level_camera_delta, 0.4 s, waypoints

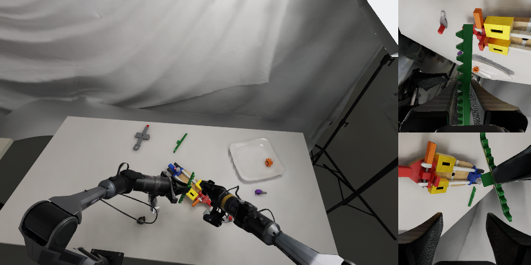R 55 744 342, -43 62 65, -71 -68 18, 55. L -33 760 347, 85 51 12, -36 39 85, 16. Camera 919, 2 77 64, 100 -3 0

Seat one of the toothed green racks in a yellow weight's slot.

R521529496481522526501 L505502492502508503484
